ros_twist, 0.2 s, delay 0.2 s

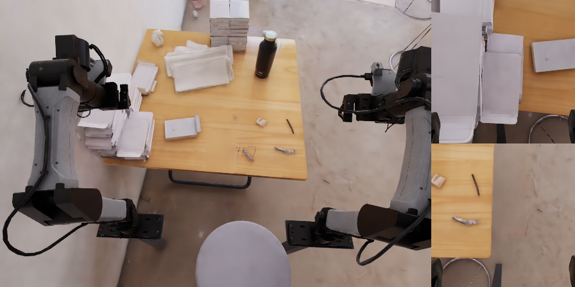R 269 -350 320, 47 1 -88, 0 -100 -1, 98. L 285 344 301, 44 1 -90, 10 -99 3, 98. Camera -143 26 867, 48 2 -88, 4 -100 0

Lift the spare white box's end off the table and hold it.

right_twist: {linear: {x: 0.000, y: 0.000, z: 0.000}, angular: {x: 0.00, y: 0.00, z: 0.00}}
right_gripper: {position: 0.098}
left_twist: {linear: {x: 0.041, y: -0.065, z: -0.081}, angular: {x: -0.21, y: 0.20, z: 0.67}}
left_gripper: {position: 0.098}
